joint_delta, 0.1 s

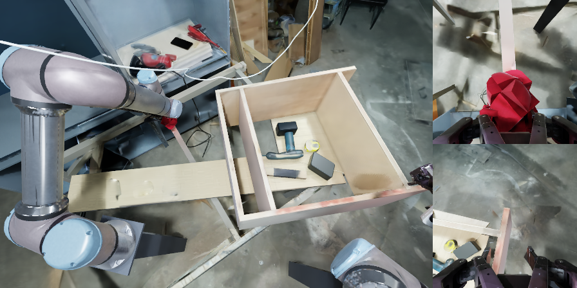R joints 58 -129 147 -124 -94 -151, 294 -466 347, 19 -19 -96, -86 -50 -7, 64. L joints 83 -37 99 -152 -90 -45, 638 477 15, 1 0 -100, -62 78 -1, 57. Camera 74 18 966, 41 15 -90, 19 -98 -8

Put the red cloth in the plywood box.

R500500500500500500499 L498493504503499499461
